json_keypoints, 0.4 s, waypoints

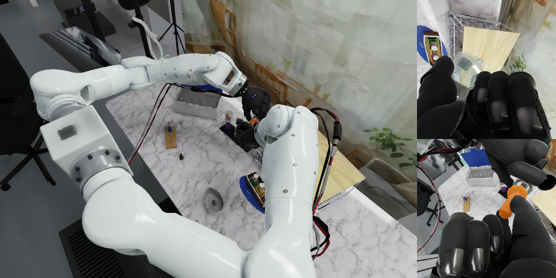R 453 -138 380, 77 38 -52, 64 -39 66, 14, tips 8 -129 190, 20 -144 183, 11 -119 114, 15 -111 103, 21 -115 96. L 542 -89 329, 13 -3 -99, 60 -80 10, 42, tips -35 128 204, -28 173 203, -11 118 119, -7 114 105, 2 117 92. Camera 42 -428 964, 37 47 -80, 79 -61 0
{"right": {"points": [361.0, -184.0, 441.9, 442.1, -131.4, 368.8, 463.6, -144.7, 390.9], "thumb": [7.5, -129.3, 190.3], "index": [19.7, -144.0, 182.9], "middle": [10.6, -119.1, 113.6], "ring": [14.9, -110.9, 103.0], "little": [20.8, -114.6, 96.1]}, "left": {"points": [525.9, -85.9, 448.1, 560.5, -113.8, 332.4, 523.6, -64.5, 326.0], "thumb": [-35.2, 128.2, 203.7], "index": [-27.5, 173.4, 202.8], "middle": [-11.2, 118.0, 118.9], "ring": [-7.2, 114.4, 105.2], "little": [2.0, 117.2, 92.1]}}

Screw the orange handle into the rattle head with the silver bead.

{"right": {"points": [369.4, -181.5, 439.4, 455.2, -132.4, 370.8, 468.0, -140.2, 384.0], "thumb": [7.3, -129.4, 190.3], "index": [19.7, -144.1, 183.1], "ring": [14.7, -111.0, 102.8], "little": [20.7, -114.7, 96.1]}, "left": {"points": [525.9, -85.8, 447.9, 548.0, -97.1, 330.1, 536.0, -81.2, 328.0], "thumb": [-35.3, 128.4, 203.6], "little": [1.9, 117.3, 92.0]}}
